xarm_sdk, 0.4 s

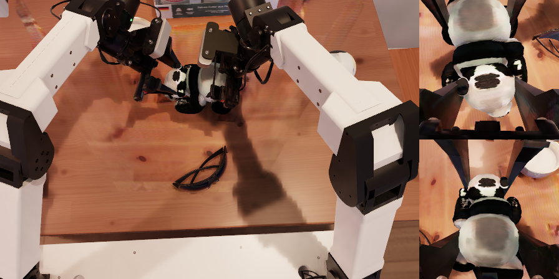R 400 -59 107, 7 51 -86, 99 -13 0, 70. L 405 15 99, -18 -68 -71, -97 23 2, 55. Camera 40 -50 789, 32 0 -95, -3 -100 -1
right.set_servo_cartesian([400.0, -59.4, 106.8, -179.8, -31.2, 82.2])
right.set_gripper_position(687)
left.set_servo_cartesian([405.2, 14.7, 99.0, 178.6, -44.4, -102.6])
left.set_gripper_position(534)

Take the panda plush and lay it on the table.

right.set_servo_cartesian([398.7, -58.2, 106.8, -179.3, -31.6, 82.3])
right.set_gripper_position(292)
left.set_servo_cartesian([405.6, 14.5, 99.0, 178.9, -44.5, -102.7])
left.set_gripper_position(781)
